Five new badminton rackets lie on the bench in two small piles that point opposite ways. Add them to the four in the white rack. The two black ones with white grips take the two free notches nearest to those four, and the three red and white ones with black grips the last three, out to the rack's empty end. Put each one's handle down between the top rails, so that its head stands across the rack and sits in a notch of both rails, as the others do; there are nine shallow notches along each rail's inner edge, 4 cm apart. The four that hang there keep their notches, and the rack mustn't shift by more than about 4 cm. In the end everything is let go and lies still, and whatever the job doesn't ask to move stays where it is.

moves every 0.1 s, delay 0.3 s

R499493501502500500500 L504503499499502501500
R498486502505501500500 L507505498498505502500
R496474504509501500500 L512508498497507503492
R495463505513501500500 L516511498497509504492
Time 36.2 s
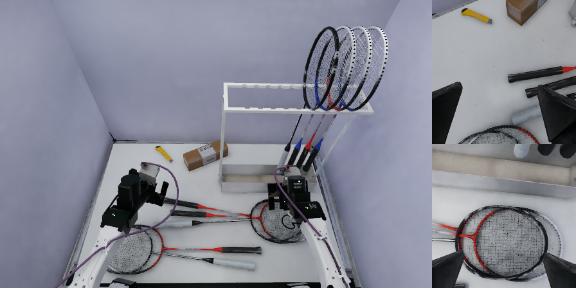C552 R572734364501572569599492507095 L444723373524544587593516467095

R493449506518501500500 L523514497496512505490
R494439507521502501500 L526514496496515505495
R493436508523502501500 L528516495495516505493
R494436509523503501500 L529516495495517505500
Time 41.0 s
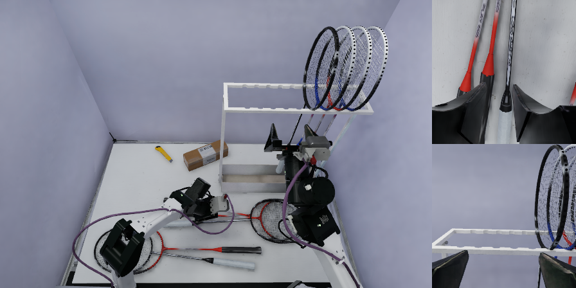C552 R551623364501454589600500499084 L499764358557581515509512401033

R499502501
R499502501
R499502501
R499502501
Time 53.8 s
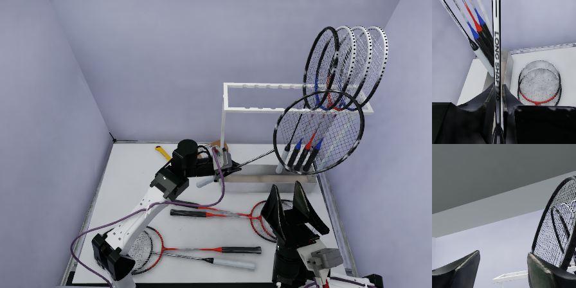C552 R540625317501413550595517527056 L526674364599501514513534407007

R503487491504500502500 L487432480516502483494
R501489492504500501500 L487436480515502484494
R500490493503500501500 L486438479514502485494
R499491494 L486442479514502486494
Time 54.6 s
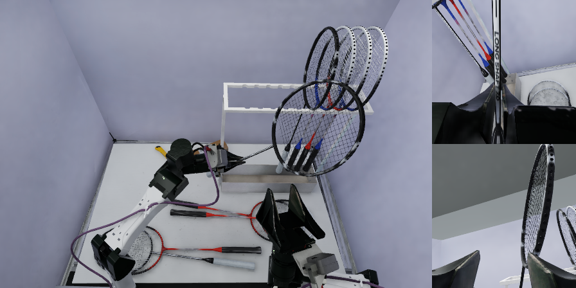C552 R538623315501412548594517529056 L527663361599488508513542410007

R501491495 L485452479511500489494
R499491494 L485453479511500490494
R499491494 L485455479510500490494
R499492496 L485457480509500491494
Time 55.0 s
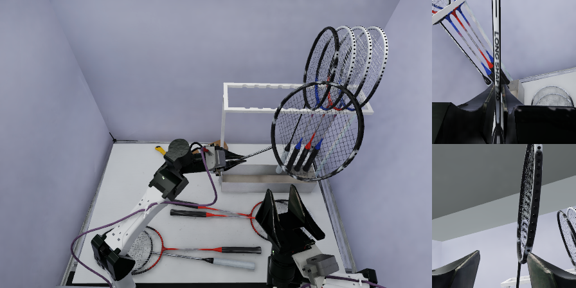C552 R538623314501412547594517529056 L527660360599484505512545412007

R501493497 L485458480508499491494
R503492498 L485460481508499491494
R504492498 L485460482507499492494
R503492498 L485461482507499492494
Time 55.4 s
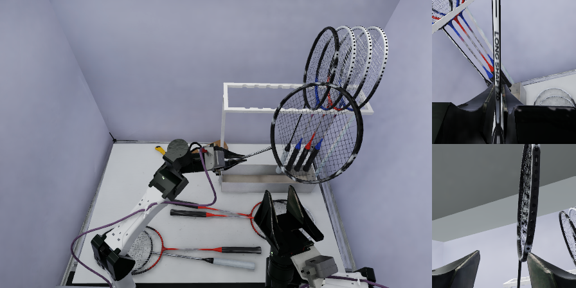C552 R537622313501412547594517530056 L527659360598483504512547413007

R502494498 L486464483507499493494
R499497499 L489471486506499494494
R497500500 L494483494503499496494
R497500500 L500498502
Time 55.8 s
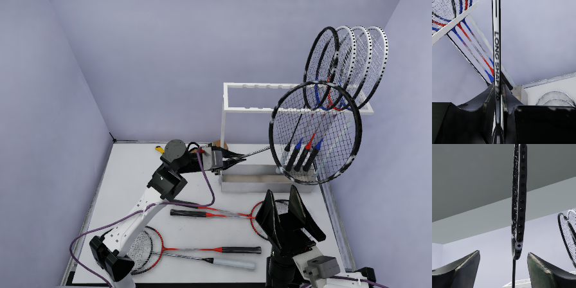C552 R539621313503411546594518530056 L525653357598479503514550414007

R497501501 L505510509497499501494
R497501501 L507516511495499503494
R498501501 L507516511496499503494
R498500501 L506515510496499503494
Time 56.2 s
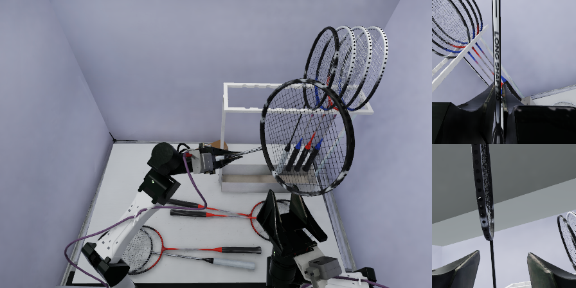C552 R538620312502411545594518529056 L522644353596472501517554418007

R499500500 L506515510496499503494
L505513507497499503494
L504510505497500502494
L501506502
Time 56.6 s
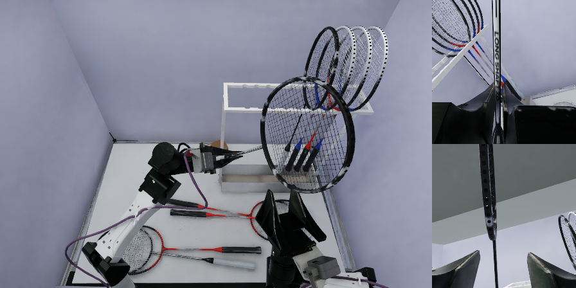C552 R538620313501411546594516529056 L522646354596473503517553417007

L500503500
L500502499
hold
hold
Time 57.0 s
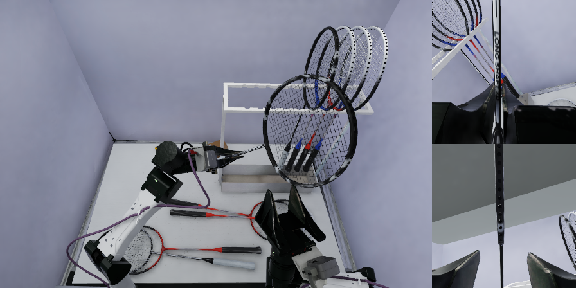C552 R538620313501411546594516529056 L523648356597475504517551416007

L500499498
L500499498
L499499498
L499498498
L499498498
L499497497
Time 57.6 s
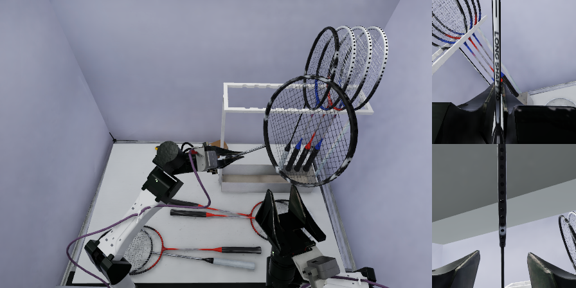C552 R538620313501411546594516529056 L524649356597475504517551416007

L499497498
R492499506500496497500 L499497497
R484497512499493494500 L499497498
R484489519499494493500 L499497498
R487482522499496494500 L499497498
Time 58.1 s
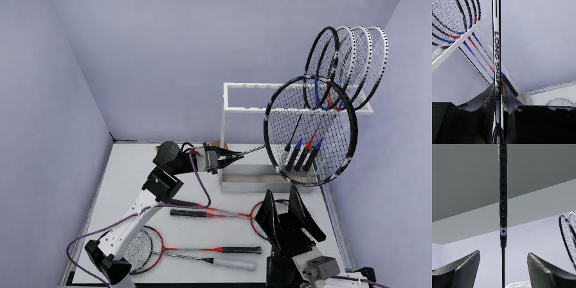C552 R537620312501411546594516530056 L524649356597475504516551415007

R492476519500497496490 L499497498
R493475516500497498490 L499497498
R493480512500497499484 L499497498
R493485510500498499490 L499497498
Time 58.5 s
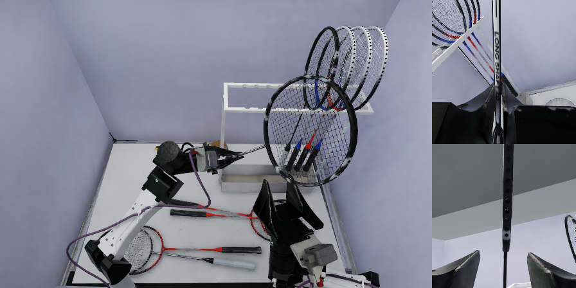C552 R537615318498412547595513530052 L524649356597475504516551415007

R491494508500498498476 L499497499
R492498505500498498482 L499497499
R494500503501498498489 L499498499
R495500502 L499498499
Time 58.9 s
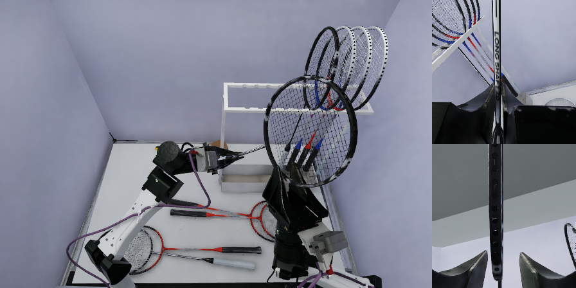C552 R537609321498412547594514530024 L524649356597475503516551415007

R499499500 L499498499
L499498499
R500499500501499501482 L499498499
R501500500500499500482 L499498499
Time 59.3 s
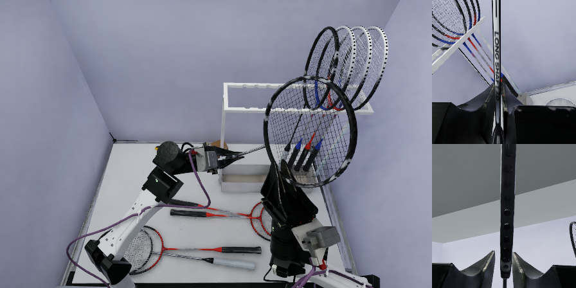C552 R535609322496412547595512530019 L524649356597475503516551415007

R500500500500499500492
R499500500500499500493
R499501500500499500493
hold
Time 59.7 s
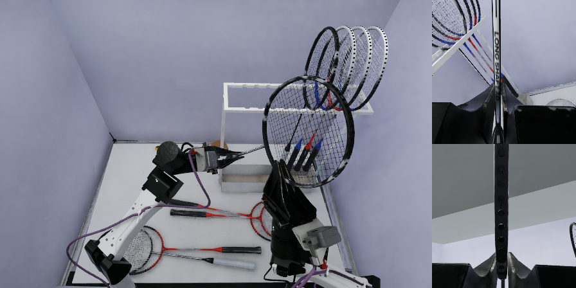C552 R535609322496411546594512530008 L524649356597475503516551416007

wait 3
L500499499501500500538
L500499499500500500538
L500499499500500500532
hold
hold
R502500499 L501502501
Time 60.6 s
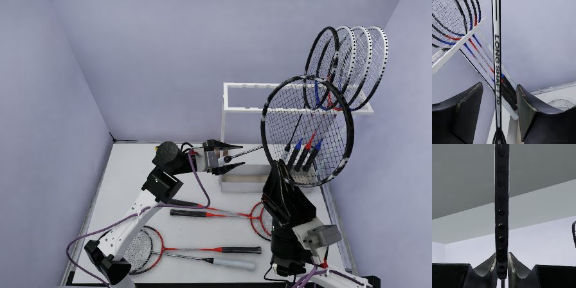C552 R535609323495412547594512533008 L523648355597474503516551416044

R502500499 L500502501
R502499499 L496502499500500501500
R502499499 L491502498501501500500
R502499500 L484504496
R502499500 L479508498
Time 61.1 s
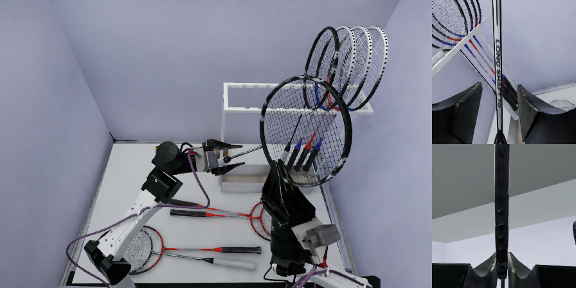C552 R534609323495412547594512532008 L523648355597474503516552416044

R504491496504500503493 L475511500
R505483491507499506493 L474513501499502500500
R506472486511499509493 L474517503498501501500
R509462482515499512493 L473519504
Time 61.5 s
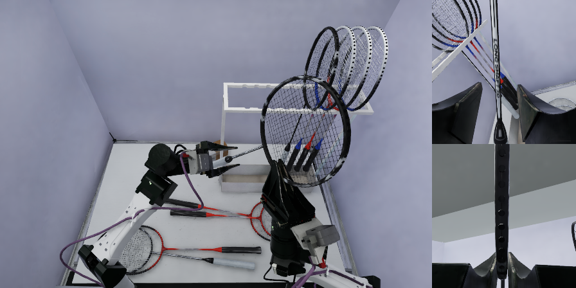C552 R535609323495412547594511531008 L517647353596474502517553417044

R509457479517499513493 L476524504497500503494
R509456477518499514493 L478528503496499504494
R509459477517499512493 L482532502495499505493
R508463478515500511493 L485536502494498506500
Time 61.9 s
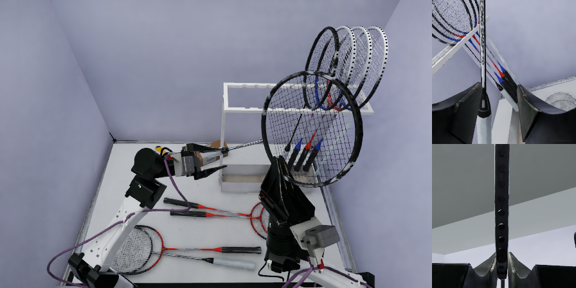C552 R534601320502407537593515533008 L508650353596474503517553417043

R507468480514501508493 L488539503494498506495
R507470480513502506493 L491542504493497507500
R507471481513505503493 L493546505492496508495
R507471482513507502493 L495548506492496509500
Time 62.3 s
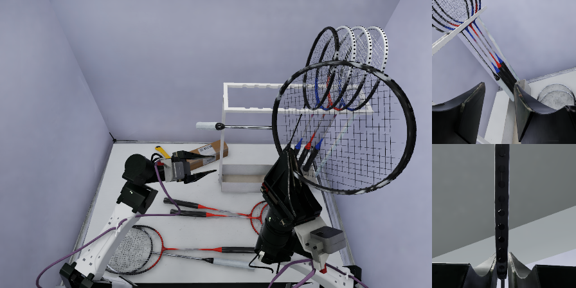C552 R536590315514403522591521535008 L502656351597477505516552416035

R507472485511510500493 L495550506491496509500
R503474489508512497493 L496551507491495509500
R499478495503514492493 L496551507491494509500
R496479499499516489493 L497551507491494510500
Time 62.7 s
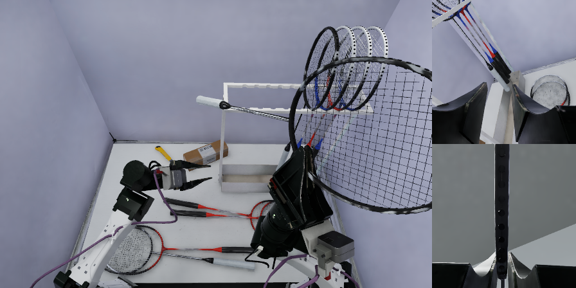C552 R541581308522403506591523534008 L500665349598483507515550415031

R495480502496517485493 L498550506491494510500
R496480505493518483493 L499551505491494510500
R496482508491517482493 L499553505491495510500
R499484510490515482493 L500553503491495511500
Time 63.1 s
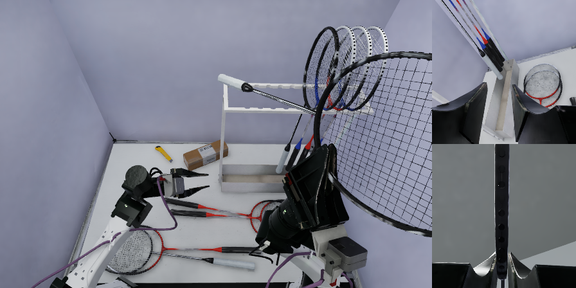C552 R546574304521402498596520521008 L498674348599490511515547413031

R505487513488512483493 L501552501491496511500
R508490516487509484493 L501551499492496511500
R511495524484505487493 L501552498492496511500
R512499532481501490493 L500552498492496512500
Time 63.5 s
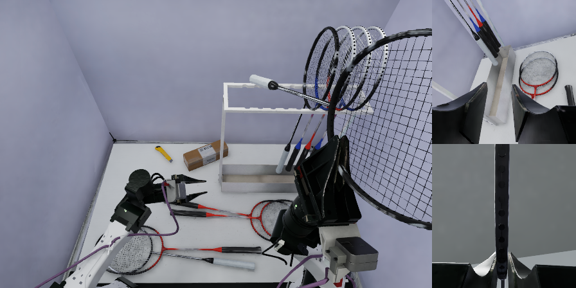C552 R547569305508400502600509504008 L497684347599498516515544411031

R507505541481499494493 L500552497492496512500
R502509548481496497493 L500552497492497512500
R495512553483495500493 L499553496492497512500
R492513556485494501493 L499552496492497512500
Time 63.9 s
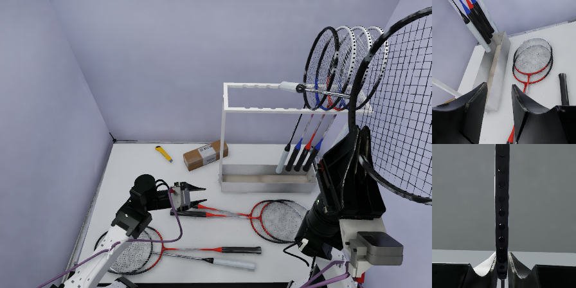C552 R554567309500400510600500495008 L496693346598506519515541410031

R492515556487493503493 L499551495492497513500
R495516554490493503493 L498550494492497513500
R500518550491493504493 L498550494492498513500
R504519547493493505493 L497552493492498513500
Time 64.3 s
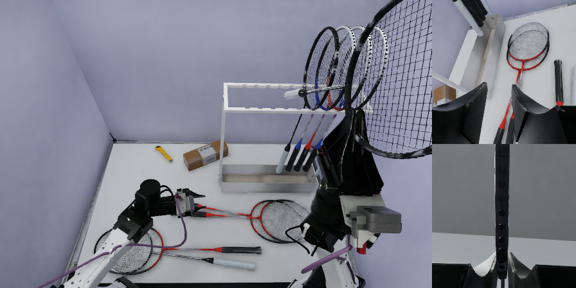C552 R554570322499402520600498493008 L496704344596516522514538409031

R505522544493493505493 L497551493493498513500
R508522540494494506493 L496551492493498513500
R509515524496494506493 L497540494494499511500
R512513516497495506493 L496539494495499511500
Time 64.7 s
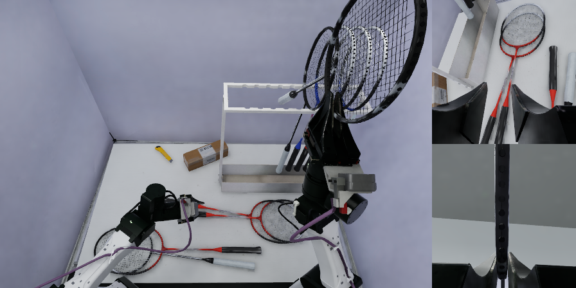C552 R554576340498405530600496494008 L495713342594526523513535407031

R514513513497495507493 L496541493494499511500
R514509507499496506493 L497538493495499510500
R513512511497497506493 L496541492494499511500
R512515515496496506493 L496541492494499511500
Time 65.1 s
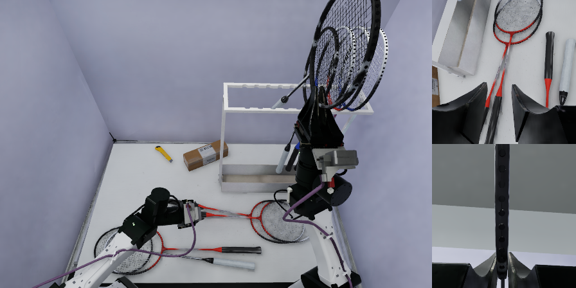C552 R555585353497408540600496497008 L494721340591535524512533406031

R511511509497497505493 L497536493495500509500
R512513513496497505493 L496539492494500510500
R511514514495497505493 L495541491494500511500
R510511509496497505493 L496537492494500510500
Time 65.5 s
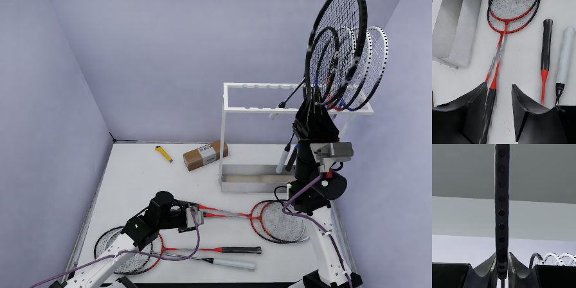C552 R556592361498411546600496498008 L493728339588542524511531406031

R510514513494498505493 L495541490494500511500
R509517516493497504493 L494543490493500512500
R510513512494498504493 L495539491494500511500
R511517516492498504493 L494541491493500512500
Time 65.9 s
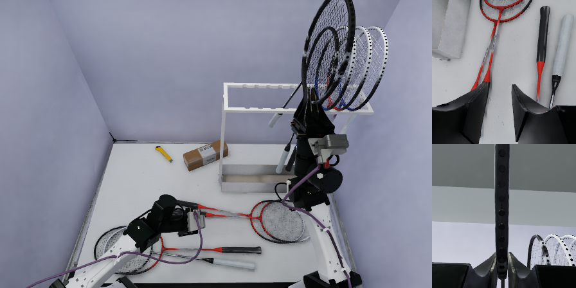C552 R557597367498414552600497499008 L492732338585546524510530405031

R509518518491498504493 L494544491493500513500
R508514513493498504493 L494542491493500512500
R508518517491499504493 L493546490492500513500
R508521520489498504493 L492547489492500514500
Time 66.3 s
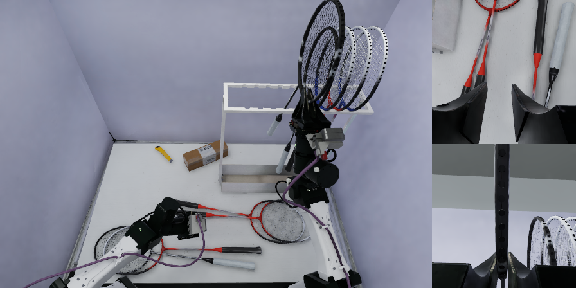C552 R559604374498419559600497499008 L491737336582552524510529405031

R507517516491499504493 L494542490493500512500
R509522521489499504493 L493545489493500513500
R508526524488499504493 L491546488493500513500
R508521521490499504493 L492541490493500512500
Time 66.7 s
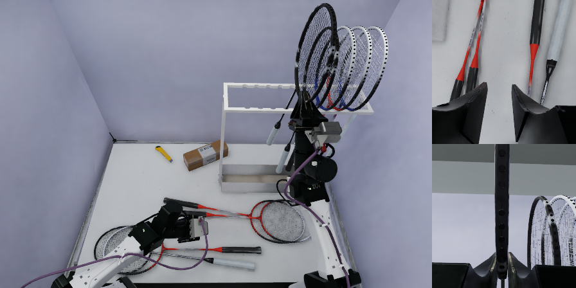C552 R561610380498426568600497500008 L490744334577559523508527404031

R508523523489499503493 L492541489493500512500
R506522522490499503493 L493537490493500511500
R506520520491499503493 L493537489493501511500
R506513513494500504493 L493534490493501509500
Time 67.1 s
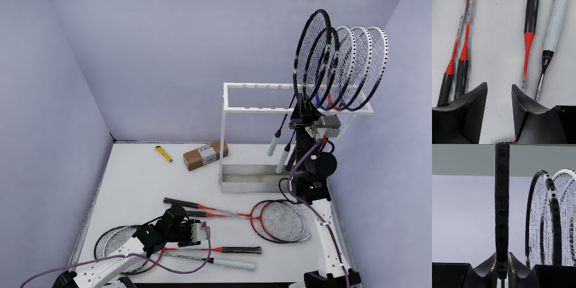C552 R563618387498435576600497500008 L489751332572565523507526404031

R506509511495500504493 L493532490493501509500
R507506508497500504493 L493531490493501508500
R508504507498501504493 L493530490494501508500
R508501505499501504493 L493530489494501508500
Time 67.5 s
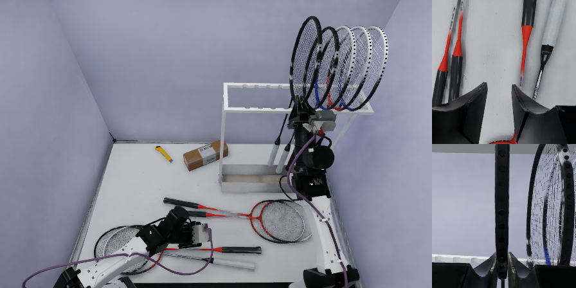C552 R563624392498442582600497501008 L488754332570568522506524403031

R507500504499501504493 L494529489494501508500
R506497502500500504493 L495526490494501507500
R507495502501501504493 L494527490494501507500
R508496503501501504493 L494528490493501508500
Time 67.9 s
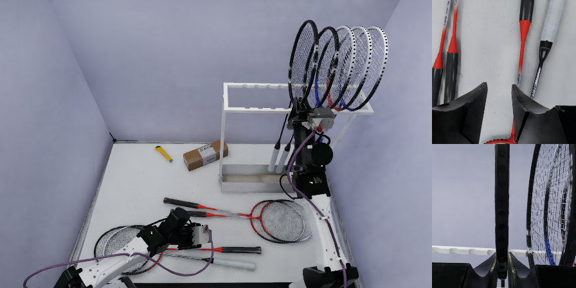C552 R564628395498447585600497501008 L487756331568570521506524403031

R509497504500502504493 L494529489493501508500
R509497504500502505493 L494528489493501507500
R509497504500502505493 L494525490494501507500
R508498504500502504493 L494523490494501506500
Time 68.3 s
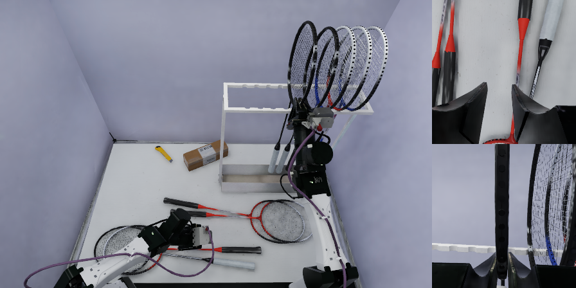C552 R564628395497447585600497502008 L487757330567571521505523403031

R508498504500502504493 L495522491495501506500
R508498504500502504493 L495522491494501506500
R508498504500502504493 L494522491494501506500
R507498503500502504493 L495519492495501505500
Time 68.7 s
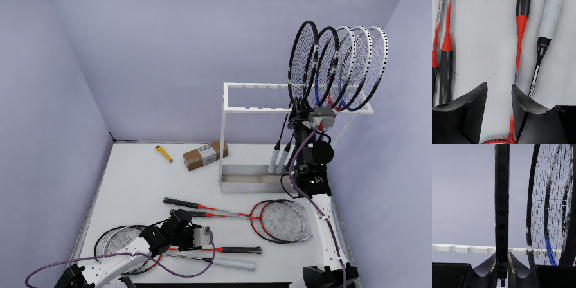C552 R564628395497447585600497502008 L487758330566572520505523403031

R504500502500502503493 L496512494497501503500
R503501502 L498505497
R503501501 L500500499
R502501501
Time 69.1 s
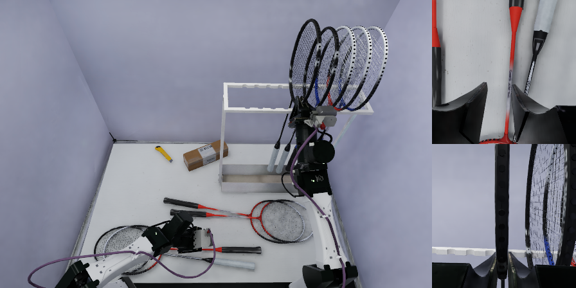C552 R565627395498447584600500502008 L486764328563576516503519402031

R501502501
R501502501
hold
R499501501
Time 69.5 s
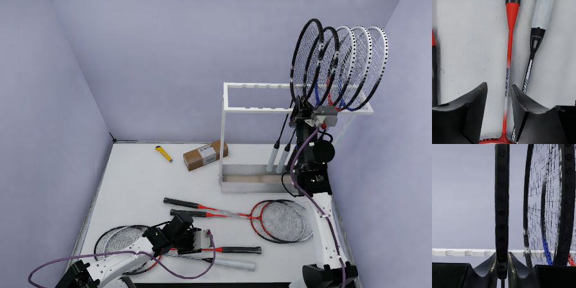C552 R566627396500447584600501500008 L486764328563576516503518402031

R499501501
R499501501
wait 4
R502503502 L504504501498500502500
R504505502499501499493 L508508501496501504500
R503507502 L513516502493502507500
R502509502498500499493 L518518504492502508500
R502512503497500499493 L518520505492502508500
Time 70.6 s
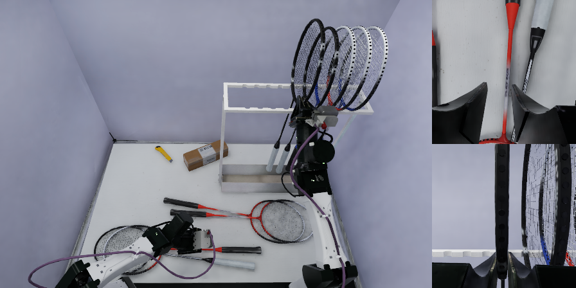C552 R567627396501446584600501500008 L486765327562577515502517401031

R502513503495500499493 L514520504493501507500
R502515503495500499493 L509518503494501506500
R502515503494500499493 L506515502495500505500
R502516503494500499493 L505511503496500504500
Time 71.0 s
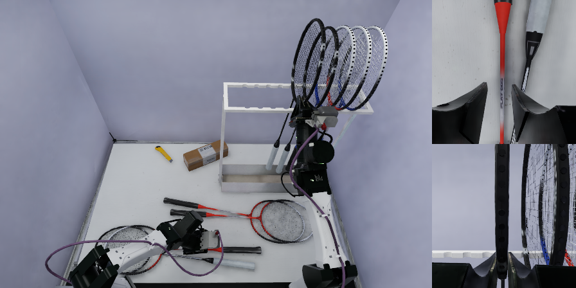C552 R567626396501445584600502500008 L490773327554584506498508400031

R502516504494500498493 L505509503496499503500
R502516504494500498493 L505507503497499503500
R501516504494500498493 L505504503
R501516505494500499493 L505503503498499501500
